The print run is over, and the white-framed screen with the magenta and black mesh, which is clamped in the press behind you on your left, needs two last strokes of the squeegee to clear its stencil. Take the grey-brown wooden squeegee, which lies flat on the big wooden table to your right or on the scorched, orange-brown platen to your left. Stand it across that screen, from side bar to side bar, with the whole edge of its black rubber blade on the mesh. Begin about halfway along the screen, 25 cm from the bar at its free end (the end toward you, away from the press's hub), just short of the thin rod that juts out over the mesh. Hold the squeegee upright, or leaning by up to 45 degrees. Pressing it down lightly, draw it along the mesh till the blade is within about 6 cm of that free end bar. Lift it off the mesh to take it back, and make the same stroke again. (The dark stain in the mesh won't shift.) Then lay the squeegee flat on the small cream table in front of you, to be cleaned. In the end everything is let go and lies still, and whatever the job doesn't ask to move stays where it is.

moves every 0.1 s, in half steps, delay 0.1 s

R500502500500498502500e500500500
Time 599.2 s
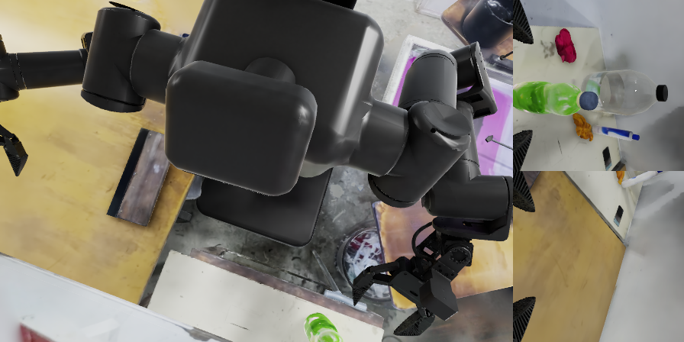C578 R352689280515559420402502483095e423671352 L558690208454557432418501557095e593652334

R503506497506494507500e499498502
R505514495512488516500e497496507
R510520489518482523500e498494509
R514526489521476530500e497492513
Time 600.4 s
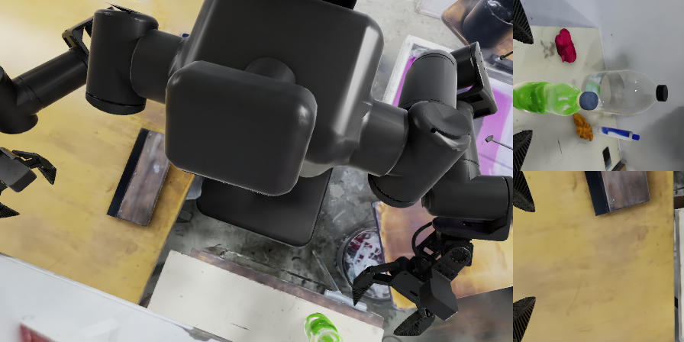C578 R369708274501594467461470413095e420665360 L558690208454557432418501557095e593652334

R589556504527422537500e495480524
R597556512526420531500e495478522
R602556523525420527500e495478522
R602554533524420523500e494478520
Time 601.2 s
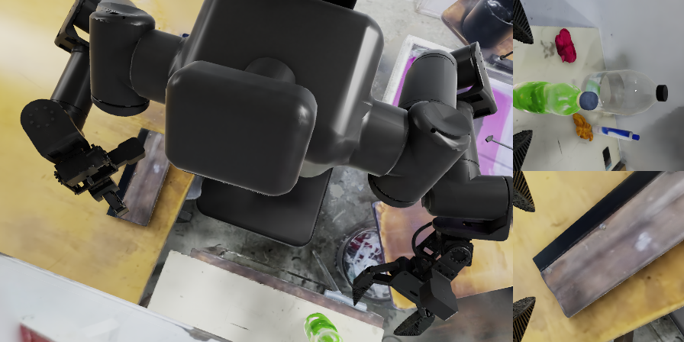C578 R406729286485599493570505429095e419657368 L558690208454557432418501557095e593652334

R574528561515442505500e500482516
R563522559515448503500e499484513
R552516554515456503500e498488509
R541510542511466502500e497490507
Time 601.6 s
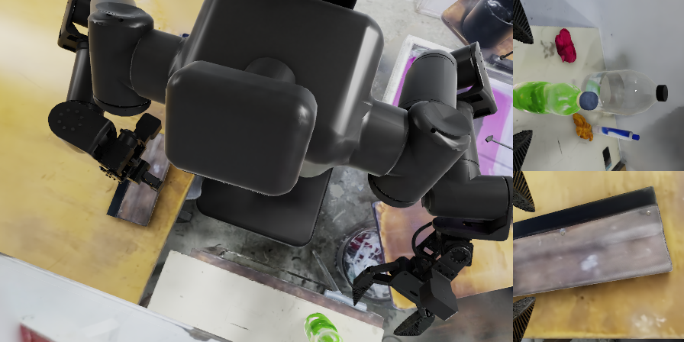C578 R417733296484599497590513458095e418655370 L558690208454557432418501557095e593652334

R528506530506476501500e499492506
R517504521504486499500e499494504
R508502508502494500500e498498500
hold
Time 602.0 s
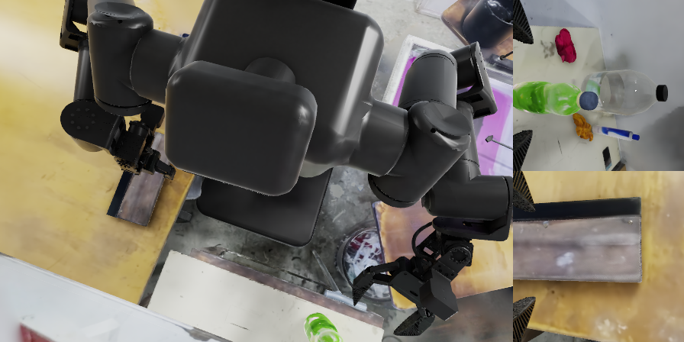C578 R422734301484599499595515472095e418653371 L558690208454557432418501557095e593652334

hold
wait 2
R495508505
R491518512
R492524516500504500500e492482510
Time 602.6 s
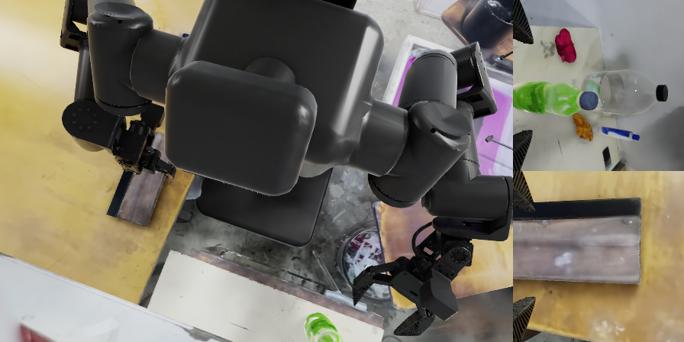C578 R422736302484599498595515474095e418652372 L558690208454557432418501557095e593652334

R493520514e481476507
R497520515
R500526508
R502530508502502500500
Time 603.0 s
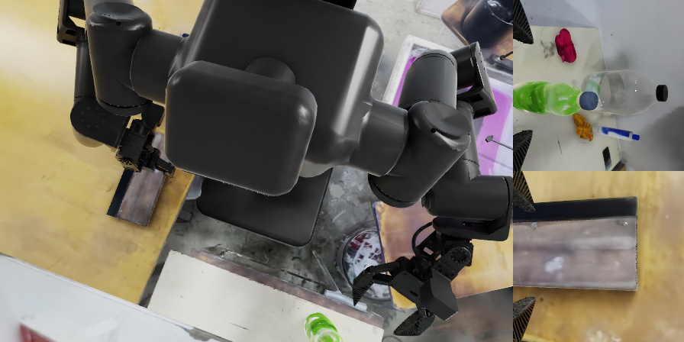C578 R420740304483599499595516472095e417650373 L558690208454557432418501557095e593652334

R501522504e489496496
R500522500e485494495
R497528503
R500524502
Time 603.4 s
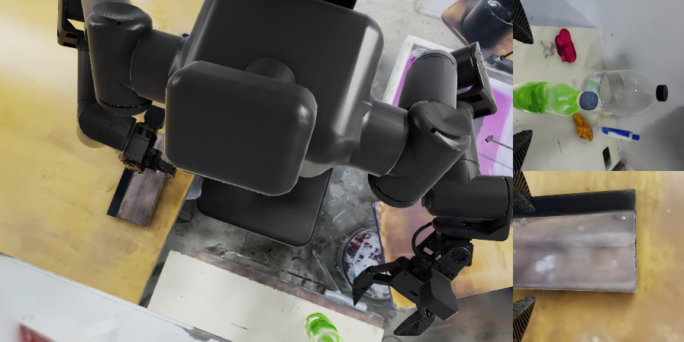C578 R420746305483599499595516472095e416650372 L558690208454557432418501557095e593652334

R498518500
R494516501
R488510503
R485502506
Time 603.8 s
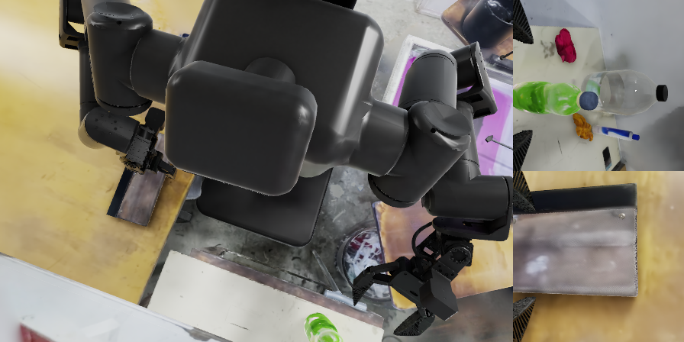C578 R419748305483599499595516472095e416651372 L558690208454557432418501557095e593652334

R486504503498502492500
R492506502497500486500
R490506502497500488500
R495506503498500490500
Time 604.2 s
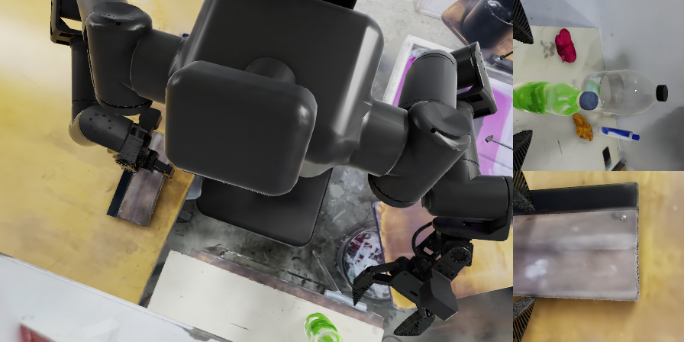C578 R419749305492600497596507472095e414648372 L558690208454557432418501557095e593652334

R493504504
R493502504
R494500501500502502476
R494500501500502502476
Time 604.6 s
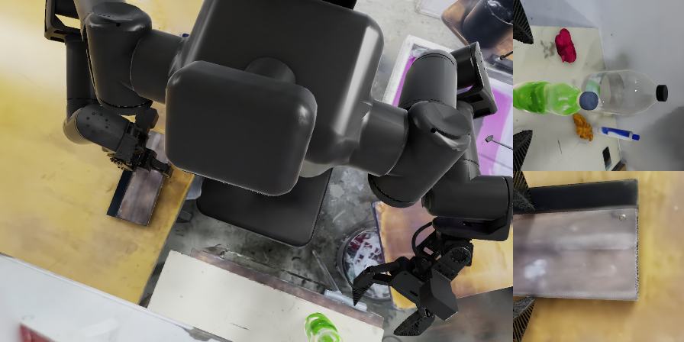C578 R419750305494600497596505472093e412647372 L558690208454557432418501557095e593652334

R494502501500502500479
R496502501500500500479
R496502501500500502479
R496496501
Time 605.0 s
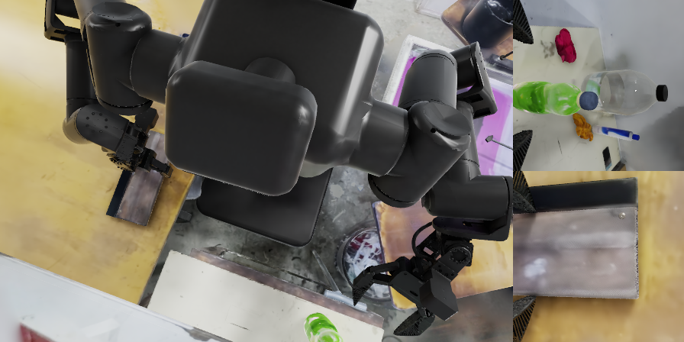C578 R418750305494600497596505472093e412647373 L558690208454557432418501557095e593652334

R496490501
R498480500
R503472497496500499490
R501468496
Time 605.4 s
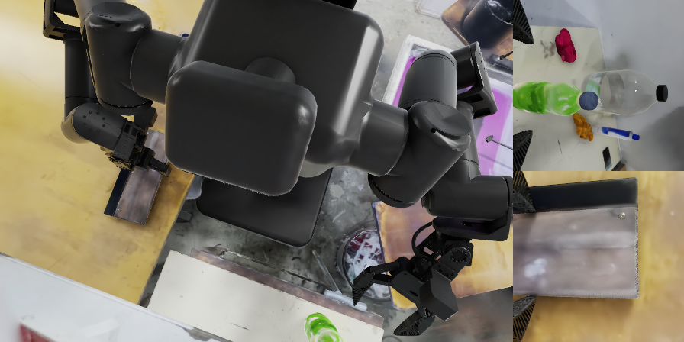C578 R417747305493600496596506471093e413645373 L558690208454557432418501557095e593652334

R504472499
R503472497494500501490
R503470495490500502490
R505468497490500502490
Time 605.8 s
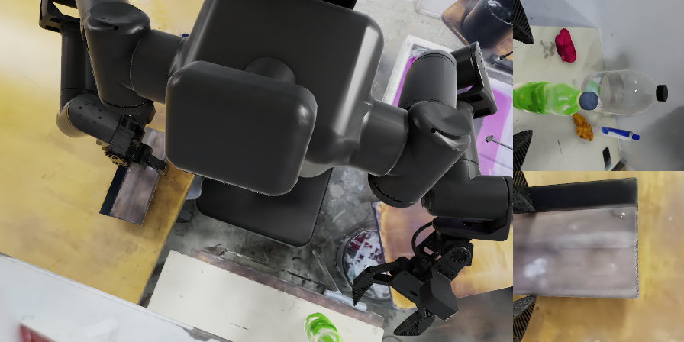C578 R417741305492599492596505471093e414642377 L558690208454557432418501557095e593652334

R505470497490500502490
R506470492488500503490
R508470492486500503490
R510470491486500501490
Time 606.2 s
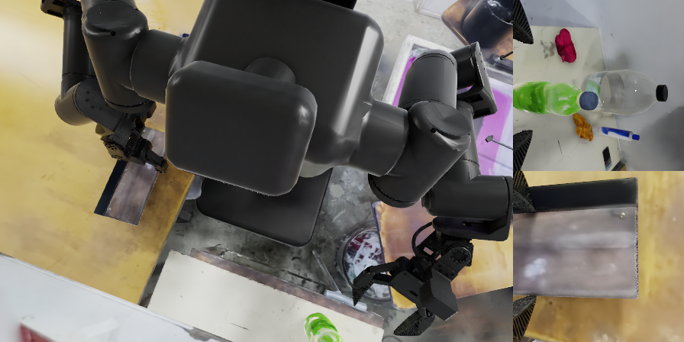C578 R418736304490598485596506471093e418637381 L558690208454557432418501557095e593652334

R511472493486502501490
R510472491486502503490
R516474488488500503490e514462517
R517474486488500503490e510462514
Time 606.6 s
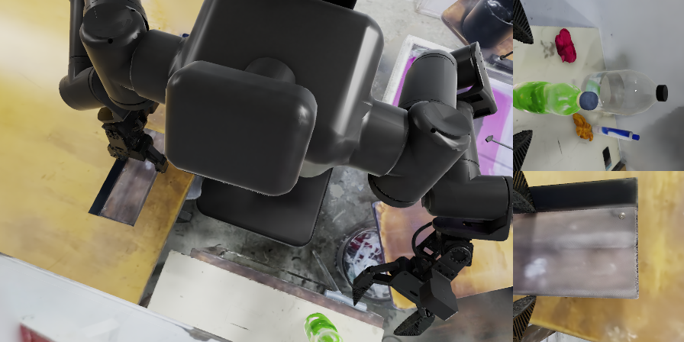C578 R419730301486596475595505470093e424629386 L558690208454557432418501557095e593652334

R517474486488498503490
R517482492492500500490
R512492497
R506498499
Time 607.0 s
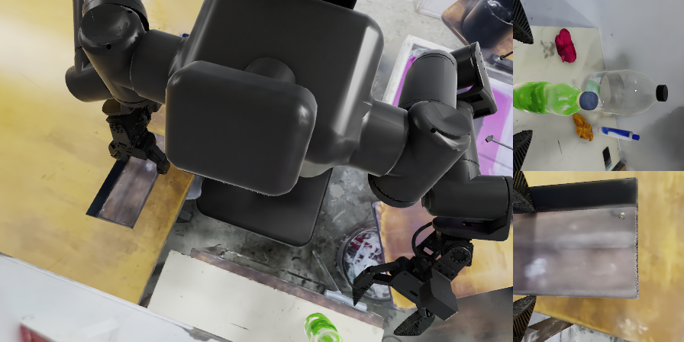C578 R420727299485594470595505469093e425625388 L558690208454557432418501557095e593652334

R505498497
R505496495
R505496497
R503498497
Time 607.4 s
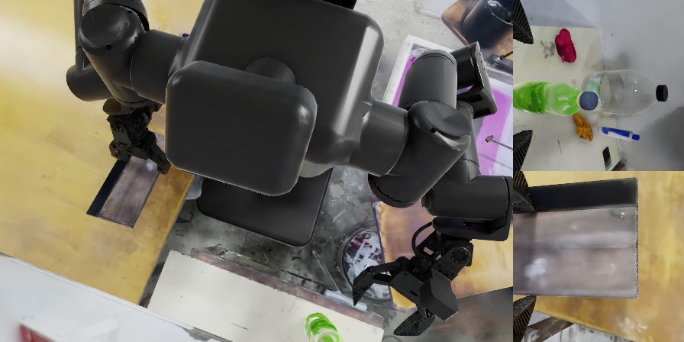C578 R421727299485594469595505469093e426624388 L558690208454557432418501557095e593652334

hold
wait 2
R504500491498498499490e498500499
R518504471488498495490e493502497
R533506447479498491490e486504495
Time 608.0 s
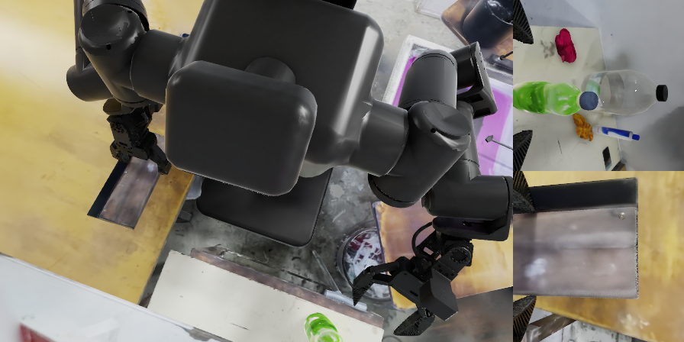C578 R422727296487593465595502470093e425625388 L558690208454557432418501557095e593652334

R555506436474494486490e479508491
R572498423469490483490e474510488
R588488420465488482490e472512486
R599476423462484480490e472510486
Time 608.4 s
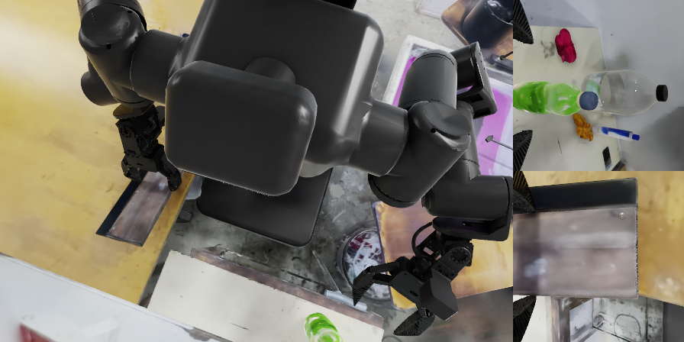C578 R435725279498583444596486476093e421626386 L558690208454557432418501557095e593652334

R609466437462480478490e474508486
R606456452464480480490e476506487
R596456471471482482490e479504489
R576462484478484485490e483502490
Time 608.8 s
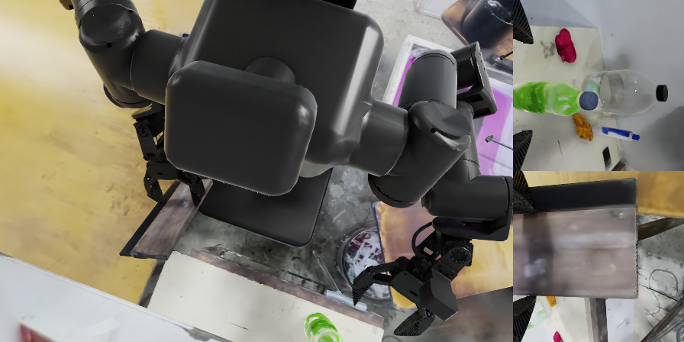C578 R455716268518564425595468495093e417627384 L558690208454557432418501557095e593652334

R548476493488490491490e488502495
R518492500495496497490e495500497
R506498501
hold
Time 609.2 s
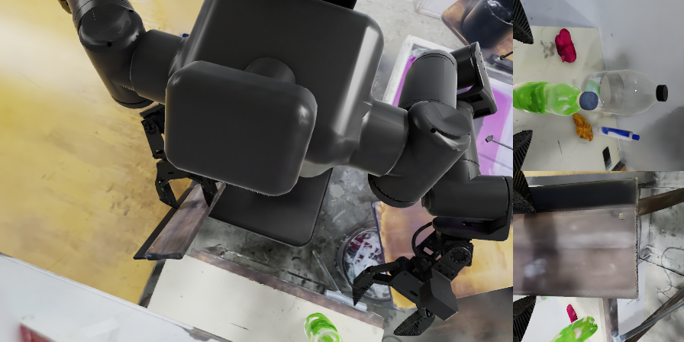C578 R461713267523559422594465501093e415627383 L558690208454557432418501557095e593652334

hold
hold
hold
L486514518509510510465
L471530536515522519465
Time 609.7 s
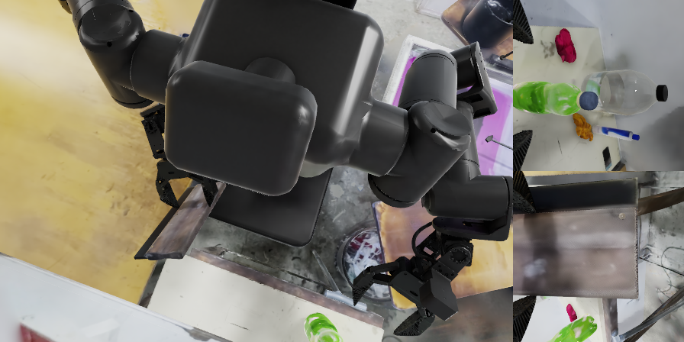C578 R461713267523559422593465501093e415627383 L556690209450557435420497560093e595651334

L465532541517524521468e547464491
L451526544518522523480e551462488
L469518532511514514493
L463510527509510512500
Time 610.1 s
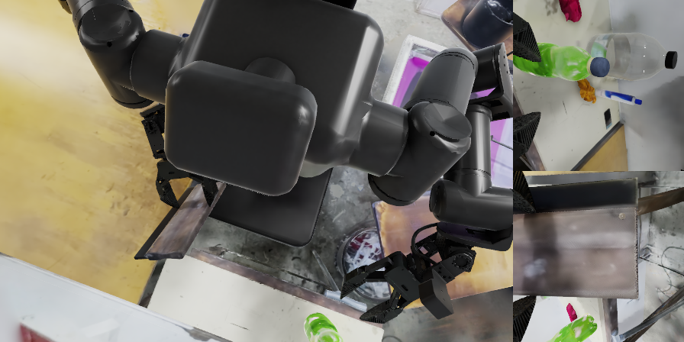C578 R461713267523559422593465502093e415627383 L549695217433555449431480570062e601647332

L443504530508512517500e522484491
L436502532508514519500e527482485
L438506535510512514500
L434502532510510514500
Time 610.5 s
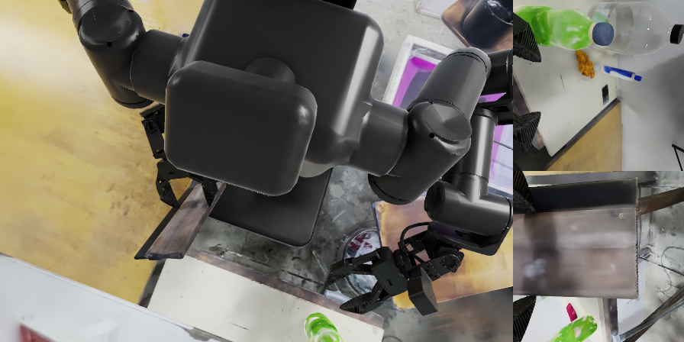C578 R461713267524559422593465502093e415627383 L537695222424549458440469573061e604645330

L431498531508510515500
L433496528505510513500e518500481
L431498529507510511500e520500479
L434500532507512511500
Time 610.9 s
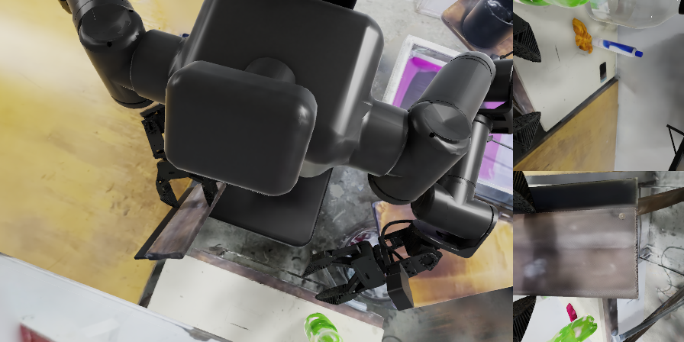C578 R461713267524559422593465502093e415627383 L524695228417544466448460575061e606647327

L431498531507510511500
L431498531507510511500
L434496532507510511500
L436498534506510509500
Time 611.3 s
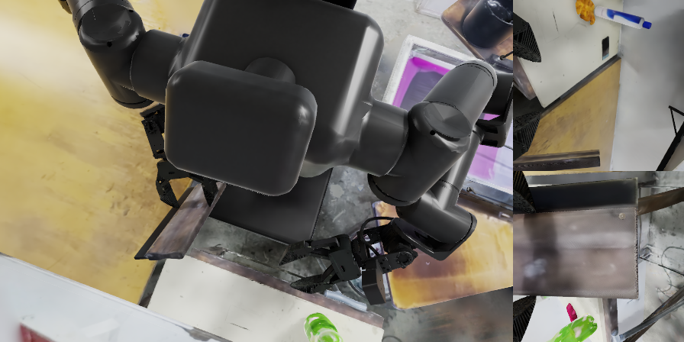C578 R461713267524559422593465502093e415627383 L510695235412539474456452576061e606650324

L435498538506510509500
L437498537508510508500
L440500541508508506500e503516479
L438496543507508504500e503514479
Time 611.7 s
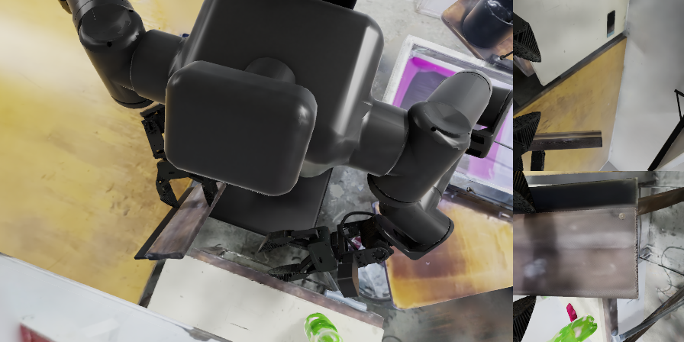C578 R462713267524559422593465502093e415627383 L498696242409536481463446576061e605654321

L440496549508510506500
L444494550507510504500
L449500553508508500500
L451496553506508501500
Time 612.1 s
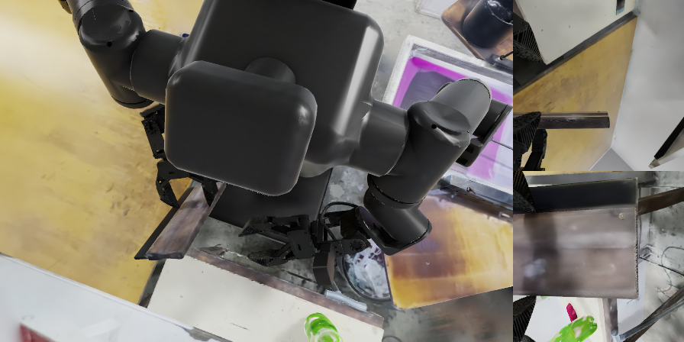C578 R462713267524559422593465502093e415627383 L487696252407535488468441574061e604657319

L451496555506506499500
L449500555505506497500
L451498553506506499500
L443506530
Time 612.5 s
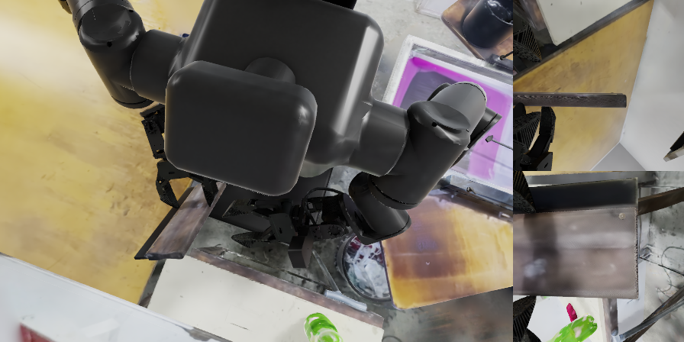C578 R462713267524559422593465502093e415627383 L478696263408538494470439573061e600661318

L433516512e461548474
L431520502e458550469
L438520500
L448516498
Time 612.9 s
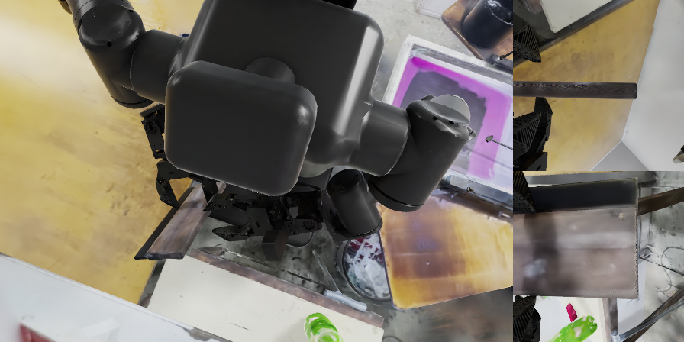C578 R462713267524559422593465502093e415627383 L465700264408538494470439573061e594668314

L458514497
L467510498
L475510498
L479508499e491514480
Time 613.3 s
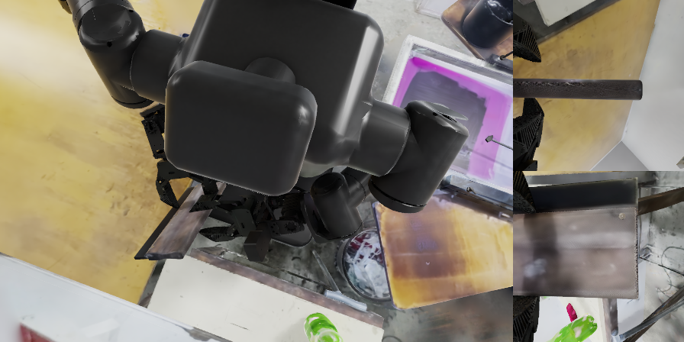C578 R462713267524559422593465502093e415627383 L459703264407537494470438573061e588673312

L483506498e496512476
L487504499500502498479
L489504498500500500479
L489502498500500500483
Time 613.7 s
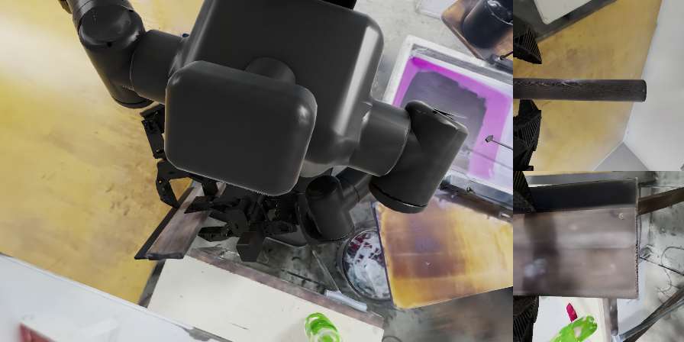C578 R462713267524559422593465502093e415627383 L456704264408538494470439573048e587675309

L490504500500500500493
L489504498e500506484
L489504498e504506481
L496504501500502500460
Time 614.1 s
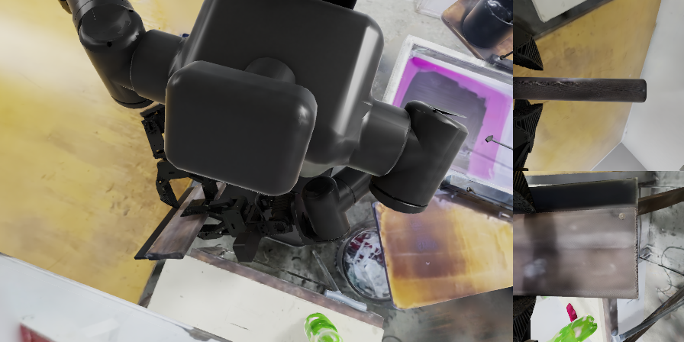C578 R462713267524559422593465502093e415627383 L454705264408538494470438573042e586676308

L498500500500500500460
L500500500500500500467
L501500498500500500479
L501500498500500500479
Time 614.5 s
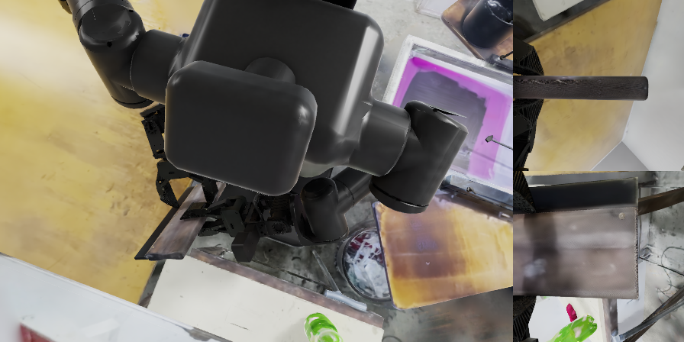C578 R461713267523559422594465502093e415627383 L453705264407538495471438573022e586676307

L501502498500500500479
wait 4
R500500500500500500514
hold
hold
R499504502 L495490503
